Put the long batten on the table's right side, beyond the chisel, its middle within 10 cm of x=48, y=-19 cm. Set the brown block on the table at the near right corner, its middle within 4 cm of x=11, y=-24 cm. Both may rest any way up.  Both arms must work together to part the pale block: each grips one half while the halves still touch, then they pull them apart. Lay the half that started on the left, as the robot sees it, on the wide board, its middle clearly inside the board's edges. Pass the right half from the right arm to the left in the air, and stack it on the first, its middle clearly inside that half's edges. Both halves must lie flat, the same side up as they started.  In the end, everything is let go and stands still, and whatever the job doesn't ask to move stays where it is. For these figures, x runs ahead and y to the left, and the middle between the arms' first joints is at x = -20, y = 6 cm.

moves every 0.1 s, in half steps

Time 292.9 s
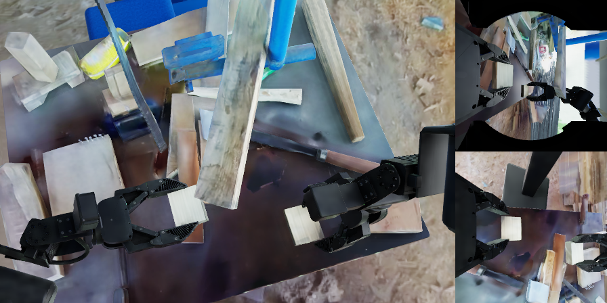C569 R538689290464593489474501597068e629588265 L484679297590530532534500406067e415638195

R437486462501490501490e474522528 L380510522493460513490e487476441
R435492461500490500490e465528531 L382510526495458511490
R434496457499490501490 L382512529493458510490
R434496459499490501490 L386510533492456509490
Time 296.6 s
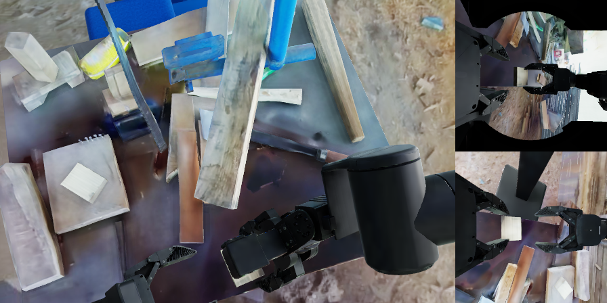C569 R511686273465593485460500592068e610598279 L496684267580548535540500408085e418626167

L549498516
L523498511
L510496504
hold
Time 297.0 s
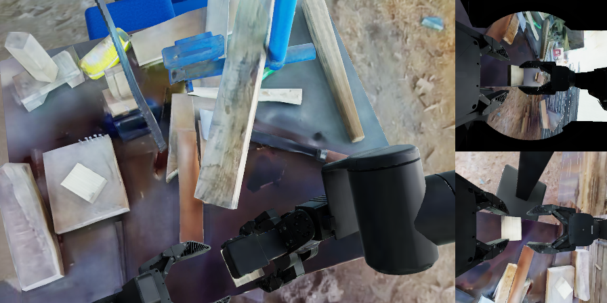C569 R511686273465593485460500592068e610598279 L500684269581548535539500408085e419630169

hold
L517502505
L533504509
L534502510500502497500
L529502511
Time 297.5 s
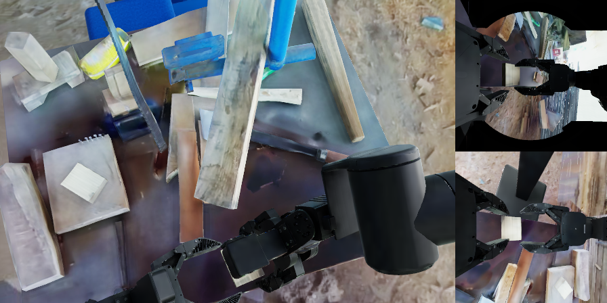C569 R511686273465593485460500592068e610598279 L506684271581547534539500408085e421632171

L516504507500500500462
L507502501500500500462
L500502500500500500470
L501500499500500500481
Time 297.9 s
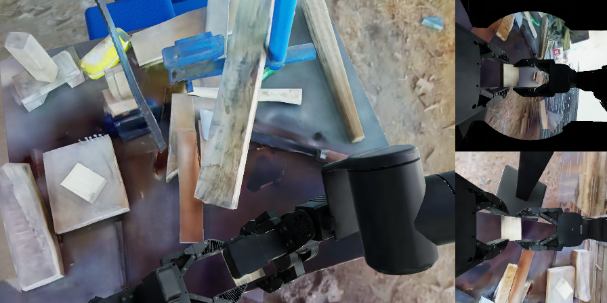C569 R511686273465593485460500592068e609598279 L507684271581547535539501408067e422634172

L501500499500500500481
L501500499500500500481
R499498501500500500521
R500498500500500500521
R500498500500500500517
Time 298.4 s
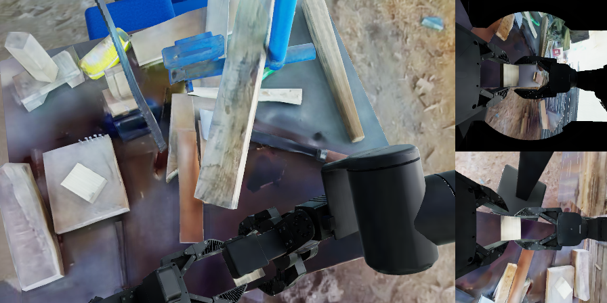C569 R511686273465592485460500592083e610598279 L507685271581547535539501408067e422633172

R501498499500500500507
R521496509 L477500489
R543494519 L454500481
R577490535 L416502490499494501490
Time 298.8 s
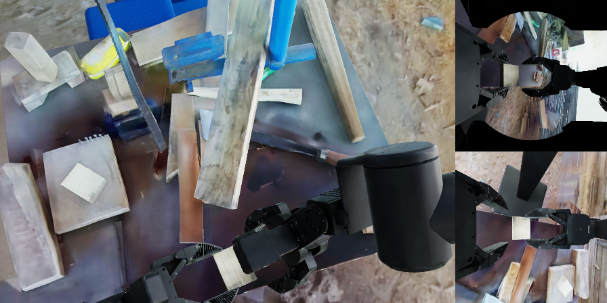C569 R516684275464592484459500591087e615595276 L501683270581546535540501408067e420630169

R596486541 L391502499497486503490
R595486543 L383500527497476503490
R582488536 L390496547497470503490
R559492525 L393490561500468503490
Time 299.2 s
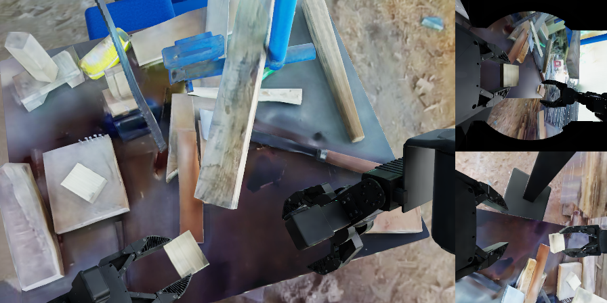C569 R532681282465592485459500591087e628588266 L480682276574547548555500416067e418625165

R544496520e526496467 L394490565500468503490
R521498509e514504483 L394490565499466501490
R509500503 L394488568499466501490
L394486568500468503490
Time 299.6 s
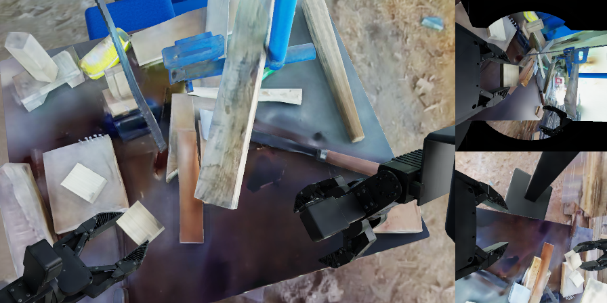C569 R536681284465592485460499592087e631588263 L459681289560549563573499431067e420627165

R504502498 L396484569500468503490
R504502498 L396486569500468503490
R504502498 L399486569501470501490
R504502498 L414496565501480501490
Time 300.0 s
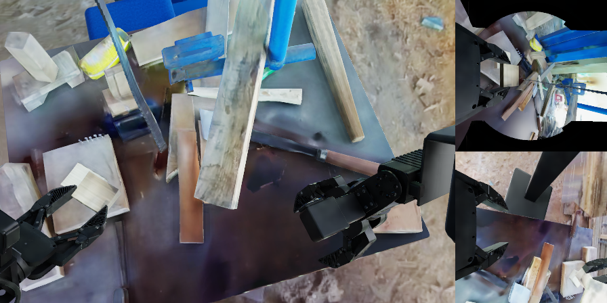C569 R536681284465592485460499592087e631588263 L439679302545550574585500448067e420631171

R504502498 L428504559500488500490
L450508544
L470508532
L488504516
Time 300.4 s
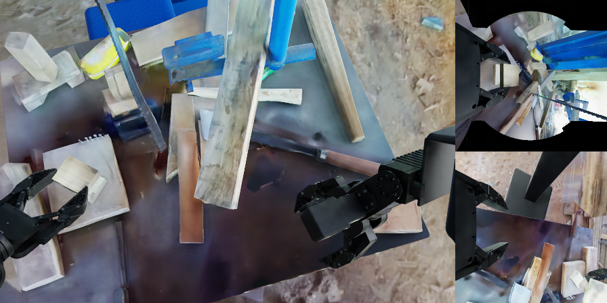C569 R536681284465592485460500592087e631588263 L430681310542550576587500451067e418634178

L494498506
hold
hold
L497516500
L499536499
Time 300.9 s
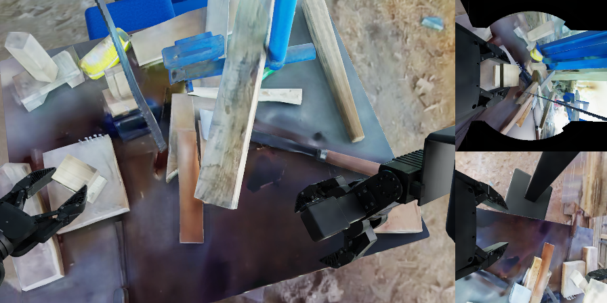C569 R536681284465592485460500592087e631588263 L430683310542550576587500451067e418634179

L498542496
L501534499
L499516501
L500506500
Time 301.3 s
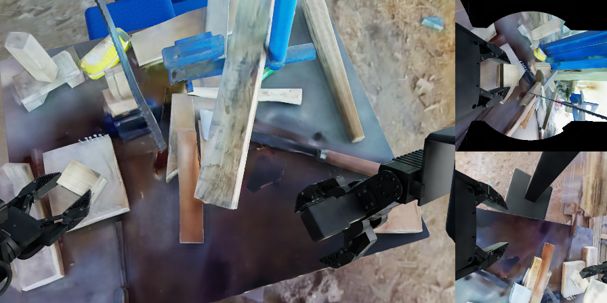C569 R536681284465592485460500592087e631588263 L430688310542550576587500451067e419635179

hold
hold
L500502500500500500521
L500502500500500500521
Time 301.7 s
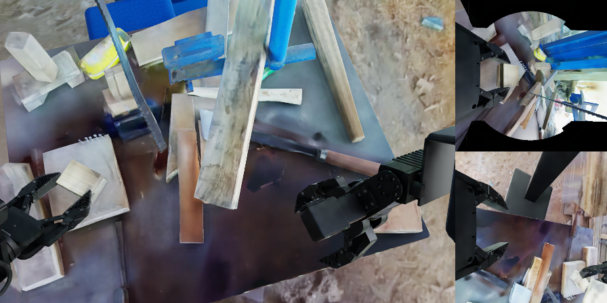C569 R536681284465592485460500592087e631588263 L430688310542550576587500451075e419635179

L500500500500500500518
L500498500500500500507
L487486479
L475474457
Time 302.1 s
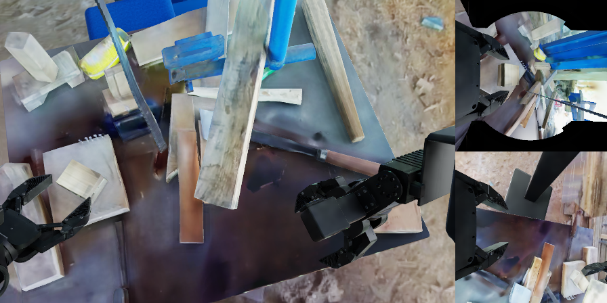C569 R536681284465592485460500592087e631588263 L429686307543550576587500451087e419634177

L461462436
L456454428
L463464443
L475476460
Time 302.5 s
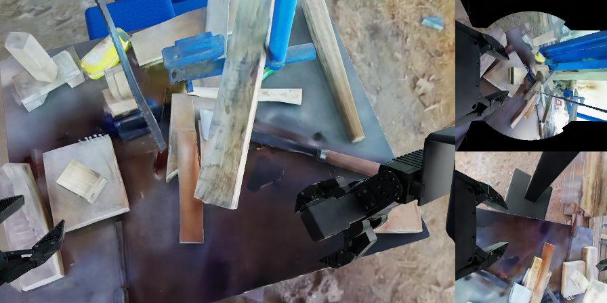C569 R536681284465592485460500592087e631588263 L422679295542550576587500451087e419628167

L490488479
L496496493
hold
hold
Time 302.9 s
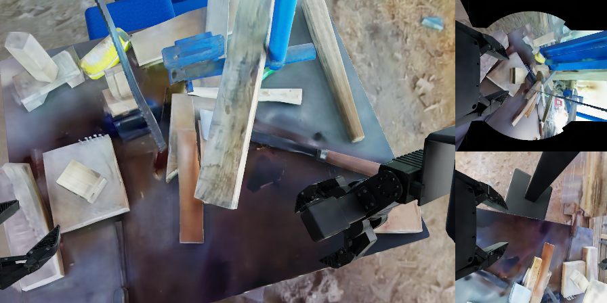C569 R536681284465592485460500592087e631588263 L421678294542550576587500451087e419627165

hold
hold
hold
hold
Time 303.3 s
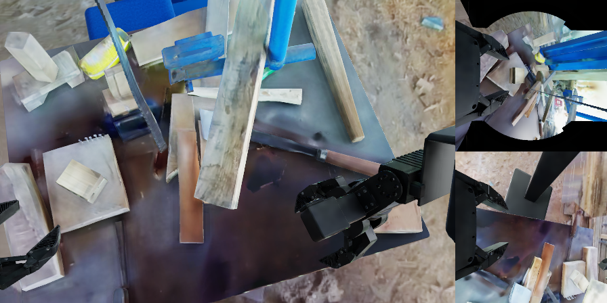C569 R536681284465592485460500592087e631588263 L421678294542550576587500451087e419627165

hold
hold
hold
hold
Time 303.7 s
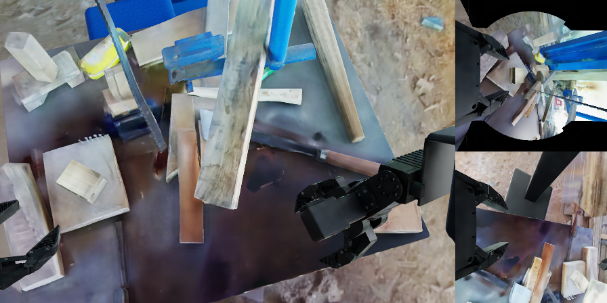C569 R536681284465592485460500592087e631588263 L421678294542550576587500451087e419627165

hold
hold
hold
hold
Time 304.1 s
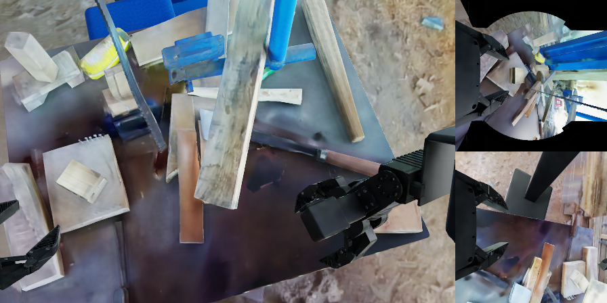C569 R536681284465592485460500592087e631588263 L421678294542550576587500451087e419627165

done
